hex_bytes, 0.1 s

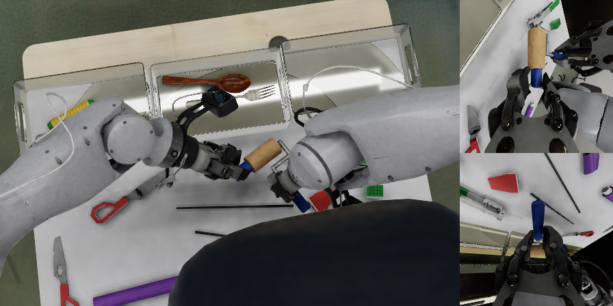R 102 992 102, -15 99 -9, -78 -17 -61, 18. L 16 988 127, 75 64 -16, 51 -71 -48, 22. Camera 1117, 0 99 16, 100 0 0

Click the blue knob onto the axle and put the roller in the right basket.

800800800800800800FFF803805800800800800FFF
